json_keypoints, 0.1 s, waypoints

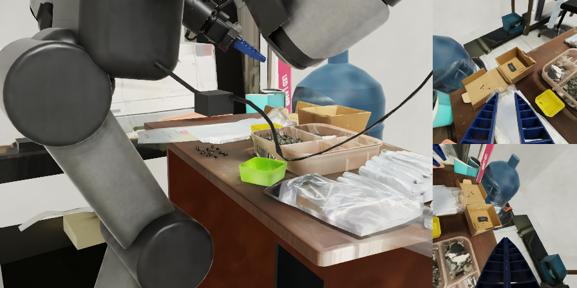R 420 -73 227, 69 51 -51, 72 -44 54, 0. L 386 181 175, 67 -47 -57, -61 -79 -6, 26. Camera -297 -723 267, 51 82 -26, 85 -53 0
{"right": {"points": [336.8, -134.3, 287.5, 412.7, -68.4, 221.3, 427.1, -77.1, 232.1]}, "left": {"points": [305.4, 237.3, 244.3, 371.8, 162.5, 174.1, 399.9, 199.4, 176.7]}}

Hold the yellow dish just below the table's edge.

{"right": {"points": [317.9, -108.4, 271.2, 381.0, -33.6, 201.0, 395.7, -36.3, 214.2]}, "left": {"points": [295.2, 236.7, 226.8, 347.3, 152.6, 155.1, 381.1, 183.1, 158.4]}}
